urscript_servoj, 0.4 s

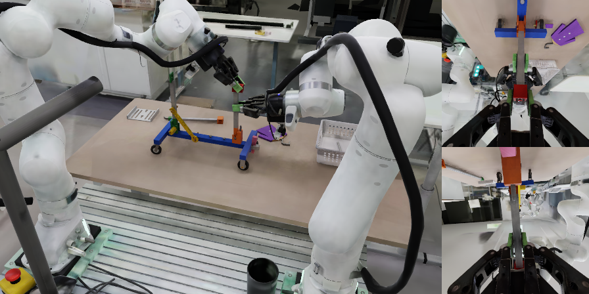R joints 71 -10 -51 -142 92 119 46, 420 -40 206, 1 98 -19, -100 1 0, 15. L joints -56 -10 17 -121 -39 134 -103, 420 -42 283, 1 -66 -75, 100 0 1, 23. Camera -731 -326 829, 80 24 -55, 29 -96 0
servoj([1.2395, -0.1779, -0.8884, -2.4702, 1.6024, 2.0710, 0.8109]) # right
rq_move(209) # right
servoj([-0.9841, -0.1745, 0.3013, -2.1150, -0.6884, 2.3347, -1.7976]) # left
rq_move(184) # left

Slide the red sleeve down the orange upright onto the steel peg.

servoj([1.2359, -0.1857, -0.8865, -2.4748, 1.5955, 2.0770, 0.8094]) # right
rq_move(166) # right
servoj([-0.9844, -0.1743, 0.3024, -2.1150, -0.6884, 2.3330, -1.7964]) # left
rq_move(254) # left
